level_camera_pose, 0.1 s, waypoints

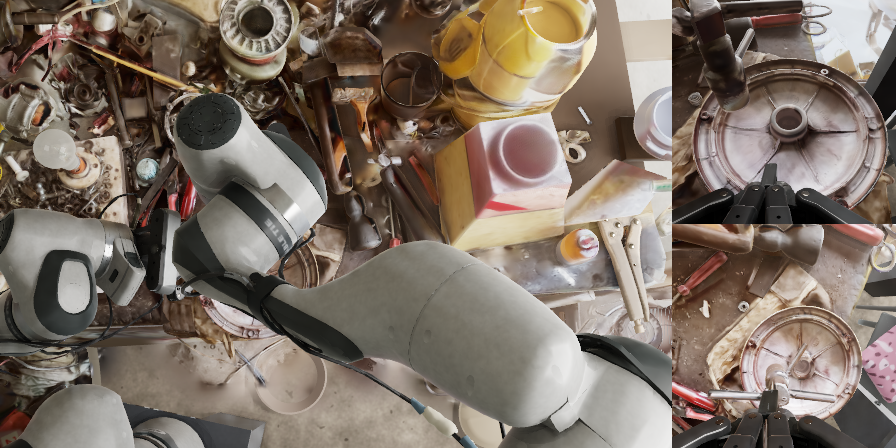R -131 1024 223, 0 100 -9, 40 -8 -91, 3. L -203 1160 180, 68 74 -1, -3 1 -100, 0. Camera 1212, 0 98 21, 100 0 0
R467756306500600491540492409003 L449790295568574499497501400000

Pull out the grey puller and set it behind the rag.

R466758318503599490540489409000 L441781293567574498496500400002
